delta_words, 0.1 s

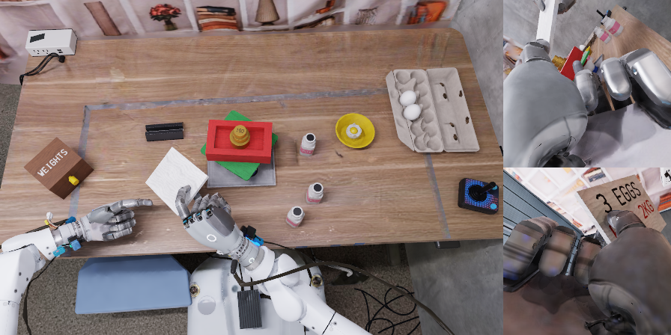R -141 819 279, -31 12 94, 41 91 2, 4, tips -43 -156 226, -43 -166 226, -19 -137 131, 1 -142 128, 18 -151 119. L -268 893 263, 89 -46 -8, 46 86 22, 42, tips -82 139 222, -81 191 223, -42 139 132, -21 145 131, -2 149 119. Camera 1036, 0 93 37, 100 0 0

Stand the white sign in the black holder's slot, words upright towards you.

R right 6 down 3 near 2 tipnear 10 ccw 6 tipleft 11 close 4m500500500 L left 16 down 8 near 14 tipaway 4 ccw 3 tipleft 3 open 2i500500500m500500500
